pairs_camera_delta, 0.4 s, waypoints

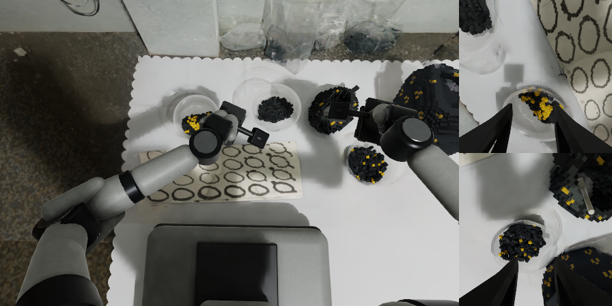R 340 -58 735, 6 16 99, 27 -95 13, 33. L 0 -71 809, 7 4 100, -43 90 0, 39. Camera 939, -2 -25 -97

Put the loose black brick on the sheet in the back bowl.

R: position x=+0 y=+0 z=+0 rotation rx=+0.1 ry=+0.1 rz=+0.1 grip=+2 | L: position x=-1 y=+4 z=+1 rotation rx=-0.7 ry=+0.1 rz=+0.2 grip=+1
